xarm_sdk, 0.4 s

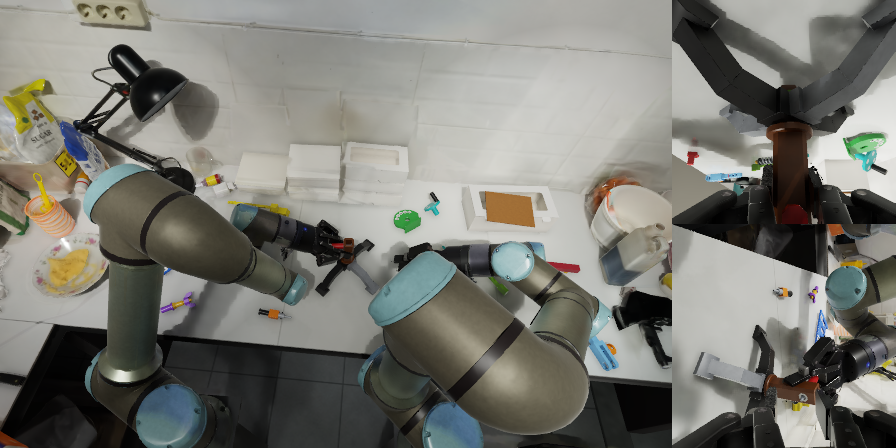R 391 -190 170, 15 88 -44, 8 44 90, 34. L 457 -52 106, 8 -86 -50, 100 9 0, 29. Camera -96 -38 1053, 56 2 -83, 6 -100 2
right.set_servo_cartesian([391.2, -190.2, 169.7, 116.2, -0.1, 170.4])
right.set_gripper_position(333)
left.set_servo_cartesian([457.4, -51.6, 106.4, 179.9, 59.9, 95.0])
left.set_gripper_position(282)

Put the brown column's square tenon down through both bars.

right.set_servo_cartesian([391.3, -190.2, 169.8, 116.3, 0.0, 170.4])
right.set_gripper_position(327)
left.set_servo_cartesian([457.4, -50.8, 101.5, 180.1, 59.7, 95.2])
left.set_gripper_position(0)
